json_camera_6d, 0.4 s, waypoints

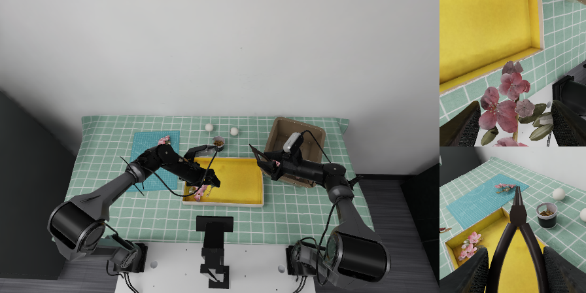R 153 43 795, -77 -19 61, 59 -56 58, 46. L -33 127 793, 62 47 63, 76 -16 -63, 59. Camera 926, -1 -52 -86
{"right": {"position": [0.153, 0.043, 0.795], "rotation": [-0.231, -0.807, -0.543, 0.590, -0.560, 0.581], "gripper": 0.046}, "left": {"position": [-0.033, 0.127, 0.793], "rotation": [0.197, -0.867, 0.457, 0.760, -0.159, -0.630], "gripper": 0.059}}

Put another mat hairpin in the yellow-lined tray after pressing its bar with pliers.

{"right": {"position": [0.158, 0.050, 0.799], "rotation": [-0.239, -0.818, -0.523, 0.605, -0.547, 0.578], "gripper": 0.030}, "left": {"position": [-0.018, 0.130, 0.835], "rotation": [0.264, -0.902, 0.343, 0.901, 0.102, -0.423], "gripper": 0.046}}
